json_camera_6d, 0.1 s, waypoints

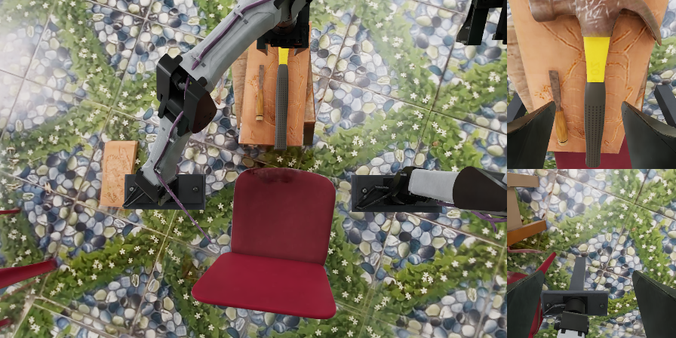R 401 -232 542, 7 -41 91, 100 0 -8, 87. L 67 -292 775, 6 -13 99, 100 3 -6, 65. Camera 1219, -7 -7 -100
{"right": {"position": [0.401, -0.232, 0.542], "rotation": [-0.036, -0.914, -0.404, 0.997, -0.004, -0.080], "gripper": 0.087}, "left": {"position": [0.067, -0.292, 0.775], "rotation": [0.020, -0.991, -0.134, 0.998, 0.028, -0.056], "gripper": 0.065}}

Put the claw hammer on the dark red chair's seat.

{"right": {"position": [0.401, -0.232, 0.542], "rotation": [-0.036, -0.914, -0.404, 0.997, -0.004, -0.080], "gripper": 0.087}, "left": {"position": [0.073, -0.293, 0.778], "rotation": [0.013, -0.989, -0.145, 0.997, 0.024, -0.071], "gripper": 0.064}}
